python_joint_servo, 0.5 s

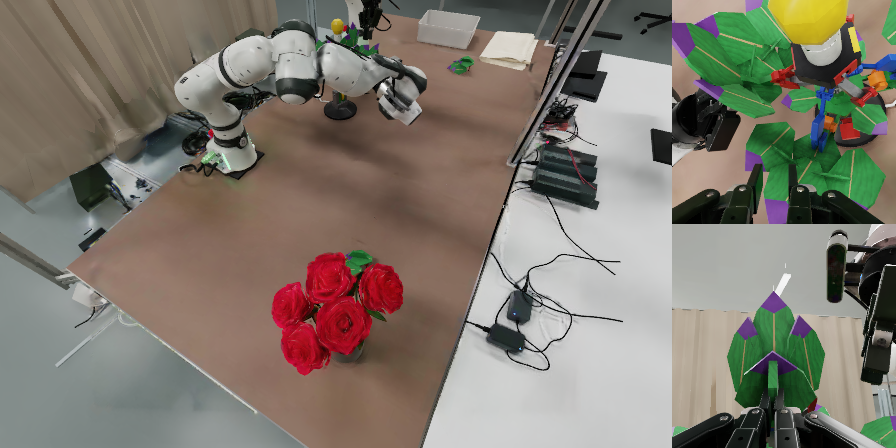R joints 2 62 42 -87 50 69 -124, 279 -45 290, -89 30 35, 31 95 -3, 7. L joints -25 -25 -34 -145 -40 148 94, 273 69 318, 15 -49 -86, -82 43 -38, 24. Camera 859 -1159 866, -32 51 -80, 86 50 -3
right.servo_j([0.029, 1.086, 0.725, -1.515, 0.881, 1.212, -2.163])
right.gripper.move(0.007)
left.servo_j([-0.433, -0.445, -0.594, -2.535, -0.702, 2.583, 1.634])
left.gripper.move(0.024)

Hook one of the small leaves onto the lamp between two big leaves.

right.servo_j([0.053, 1.173, 0.726, -1.454, 0.890, 1.166, -2.157])
right.gripper.move(0.000)
